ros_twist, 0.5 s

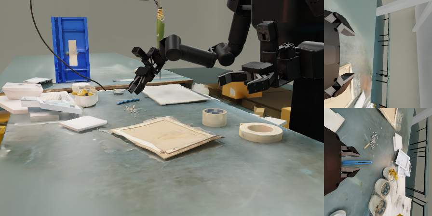R 482 -391 54, 64 28 -71, 40 -92 0, 37. L 434 368 199, 96 13 -24, 14 -99 0, 107. Camera 860 1074 346, -32 -91 -24, -94 33 0

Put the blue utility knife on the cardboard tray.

right_twist: {linear: {x: 0.002, y: 0.000, z: 0.002}, angular: {x: 0.00, y: 0.00, z: 0.01}}
right_gripper: {position: 0.036}
left_twist: {linear: {x: -0.005, y: 0.034, z: 0.003}, angular: {x: -0.01, y: -0.01, z: 0.05}}
left_gripper: {position: 0.107}
